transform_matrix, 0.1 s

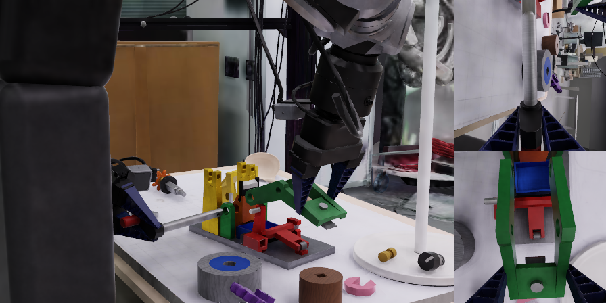R 313 -124 101, -8 34 -94, 98 21 0, 64. L 98 -10 59, 46 -81 -36, 8 -37 93, 24. Camera -261 -909 385, 47 86 -21, 88 -48 0
right matrix: -0.198 0.977 -0.078 0.313 0.915 0.212 0.344 -0.124 0.353 -0.003 -0.936 0.101; gripper: 0.064
left matrix: 0.881 0.082 0.465 0.098 0.460 -0.370 -0.807 -0.010 0.106 0.925 -0.364 0.059; gripper: 0.024

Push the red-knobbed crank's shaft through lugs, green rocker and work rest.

right matrix: -0.199 0.977 -0.076 0.315 0.916 0.213 0.341 -0.122 0.349 -0.002 -0.937 0.097; gripper: 0.023
left matrix: 0.881 0.083 0.466 0.098 0.462 -0.369 -0.806 -0.010 0.105 0.926 -0.364 0.058; gripper: 0.000
